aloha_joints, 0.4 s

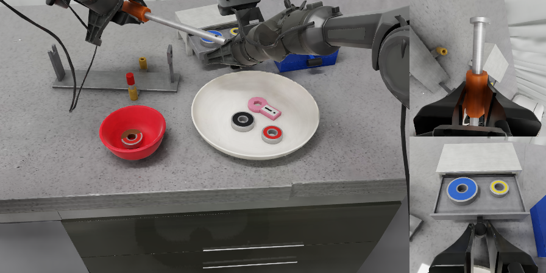R joints 21 109 -76 -15 10 18, 502 -110 50, 73 23 -64, 29 -96 0, 16. L joints -18 111 -106 -21 46 -62, 501 69 149, 56 -43 -70, 56 -42 71, 24. Camera -133 -34 480, 69 -1 -72, -4 -100 -2
[-0.320, 1.938, -1.856, -0.359, 0.811, -1.087, 0.24, 0.362, 1.907, -1.321, -0.255, 0.182, 0.307, 0.16]

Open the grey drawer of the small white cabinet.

[-0.320, 1.938, -1.856, -0.359, 0.811, -1.087, 0.00, 0.363, 1.905, -1.320, -0.268, 0.182, 0.322, 0.36]
